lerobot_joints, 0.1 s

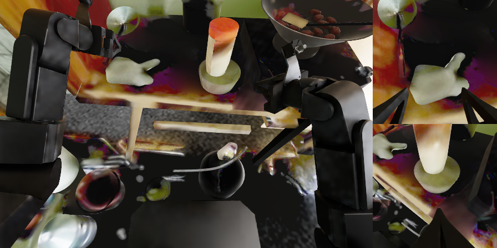R joints -7 16 3 -122 -30 13 70, 523 -163 127, 74 40 -54, 48 -88 0, 0. L joints 32 -25 -9 94 34 -5 -76, 668 263 148, 68 -20 -70, -29 -96 0, 72. Torso joints 122. Base. Camera 218 27 454, 50 0 -87, 0 -100 -1
{"right_j1.pos": -6.6, "right_j2.pos": 16.2, "right_j3.pos": 2.5, "right_j4.pos": -121.6, "right_j5.pos": -29.7, "right_j6.pos": 12.6, "right_j7.pos": 69.8, "right_grip.pos": 0, "left_j1.pos": 32.4, "left_j2.pos": -25.1, "left_j3.pos": -8.5, "left_j4.pos": 93.7, "left_j5.pos": 33.5, "left_j6.pos": -4.9, "left_j7.pos": -76.4, "left_grip.pos": 72, "t1.pos": 122.0, "forward.pos": 0.0, "left.pos": 0.0, "turn_left.pos": 0.0}

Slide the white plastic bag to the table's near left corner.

{"done": true}
